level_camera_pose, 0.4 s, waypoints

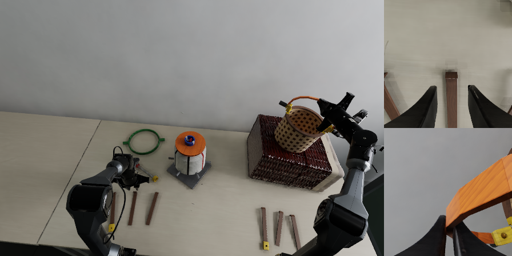R 518 513 592, -13 14 98, -27 95 -17, 5. L -242 896 415, 0 100 0, 100 0 1, 30. Camera 962, 2 75 66, 100 -3 0
R629628398487514598473595483005 L440724354500600500600500501030

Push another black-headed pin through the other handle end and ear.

R630632398486517597473594480000
